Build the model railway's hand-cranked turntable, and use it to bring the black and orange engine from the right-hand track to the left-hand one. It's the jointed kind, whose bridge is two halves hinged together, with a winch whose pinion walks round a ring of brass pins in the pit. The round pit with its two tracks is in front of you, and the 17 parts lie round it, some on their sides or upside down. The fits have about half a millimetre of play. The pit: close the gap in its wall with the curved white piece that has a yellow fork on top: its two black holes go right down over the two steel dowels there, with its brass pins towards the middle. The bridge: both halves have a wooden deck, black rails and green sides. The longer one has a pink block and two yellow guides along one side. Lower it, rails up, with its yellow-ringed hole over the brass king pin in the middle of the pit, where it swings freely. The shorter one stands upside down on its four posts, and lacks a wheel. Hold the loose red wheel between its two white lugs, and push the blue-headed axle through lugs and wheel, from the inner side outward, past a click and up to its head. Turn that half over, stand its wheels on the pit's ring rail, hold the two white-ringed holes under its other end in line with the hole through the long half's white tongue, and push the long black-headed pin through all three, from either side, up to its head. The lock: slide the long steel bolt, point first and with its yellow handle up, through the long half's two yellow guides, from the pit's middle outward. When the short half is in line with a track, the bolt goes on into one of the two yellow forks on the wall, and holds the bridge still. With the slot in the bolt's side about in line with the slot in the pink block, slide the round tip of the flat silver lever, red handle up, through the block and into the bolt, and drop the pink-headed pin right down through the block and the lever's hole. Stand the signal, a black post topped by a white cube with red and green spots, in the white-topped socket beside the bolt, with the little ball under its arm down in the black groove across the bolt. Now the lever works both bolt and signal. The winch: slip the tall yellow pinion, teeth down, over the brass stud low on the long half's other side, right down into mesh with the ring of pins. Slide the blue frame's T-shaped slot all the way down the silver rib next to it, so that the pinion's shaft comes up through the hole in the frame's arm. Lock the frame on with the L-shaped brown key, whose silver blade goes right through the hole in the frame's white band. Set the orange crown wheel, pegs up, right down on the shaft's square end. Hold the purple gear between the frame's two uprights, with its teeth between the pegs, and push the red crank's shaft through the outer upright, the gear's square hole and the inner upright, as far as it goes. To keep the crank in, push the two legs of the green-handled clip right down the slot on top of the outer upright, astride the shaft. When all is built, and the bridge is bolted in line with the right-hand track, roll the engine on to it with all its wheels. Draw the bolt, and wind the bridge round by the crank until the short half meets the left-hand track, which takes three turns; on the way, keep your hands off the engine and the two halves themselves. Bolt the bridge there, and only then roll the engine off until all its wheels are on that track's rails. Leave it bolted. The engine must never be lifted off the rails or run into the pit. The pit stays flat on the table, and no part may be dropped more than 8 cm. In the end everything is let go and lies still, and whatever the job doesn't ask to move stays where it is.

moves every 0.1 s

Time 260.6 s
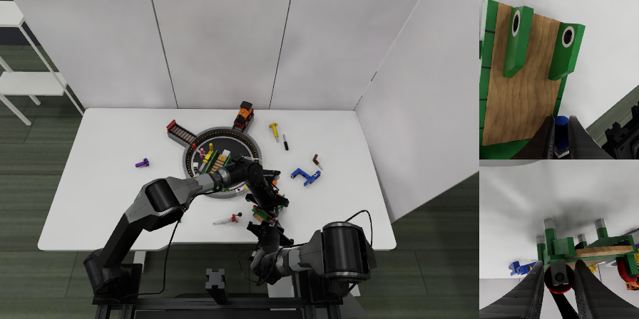C560 R526723322517566573408485536023 L531724329545585472580448469010

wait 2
L500500498
L499500496
L498500495
L498500494
L499500496
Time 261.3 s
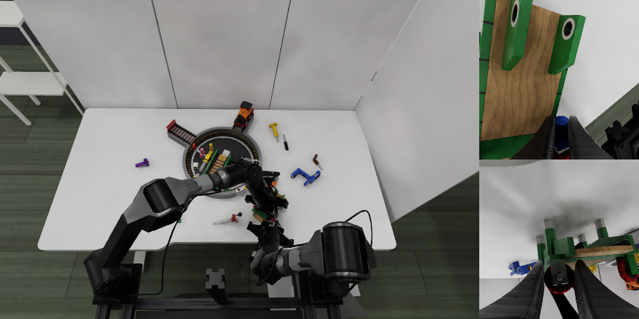C560 R526723322517566573408485536023 L531724328545585473580448469010

L499500497
L499500497
L499500497
L500500498
L500500498
L500500498
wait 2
R500500500500500500514 L500500498499501501514
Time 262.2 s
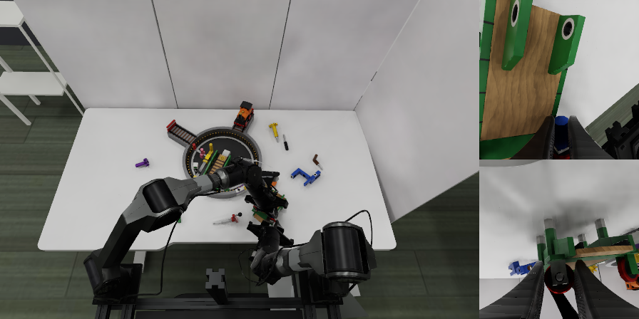C560 R526723322517566573408485536024 L531724328545585473580448469011

R500500500500500500514 L500500498499501501514
R500500500500500500512 L500500499499500501511
L500501502
L500502504
L500502504
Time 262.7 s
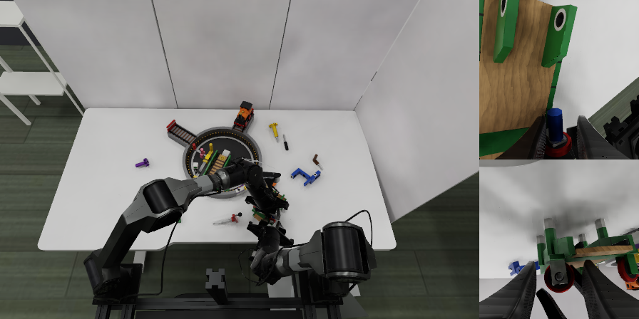C560 R526723322517566573408485536036 L531723326545585472579448468023

L500502503
L499502503
L499502503
L499502502
L499502502
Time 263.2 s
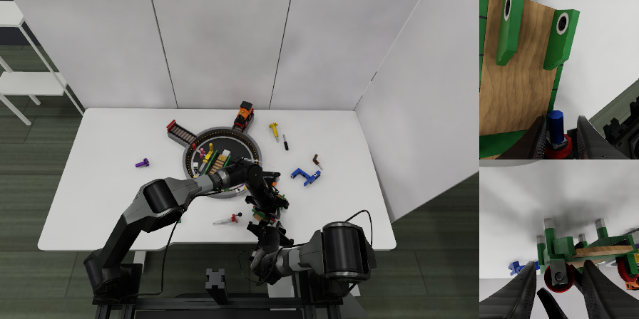C560 R526723322517566573408485536036 L531724327545585472580448469023

hold
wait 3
R498490494 L496490502
R496481488 L493480504
R496469485500503505500 L482465509502500500500
R495463483499506511500 L473453515504500499500
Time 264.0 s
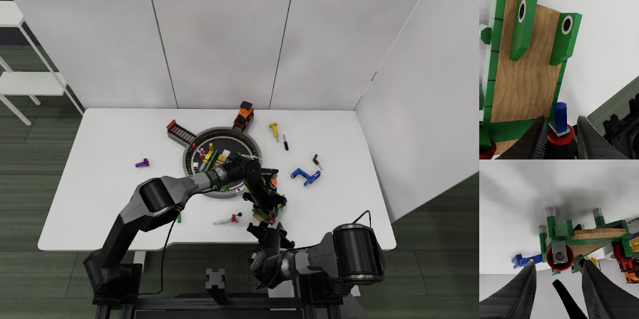C560 R526717319517566573409482538036 L528719329544585473580449469023

R497470489498509513540 L466456517507499499500
R499480494497510513540 L462466516508498500500
R499488498497511513528 L461475516508498501500
R498492500498508510508 L473485509506500501500
R498493501498509510500 L474485510506500501500
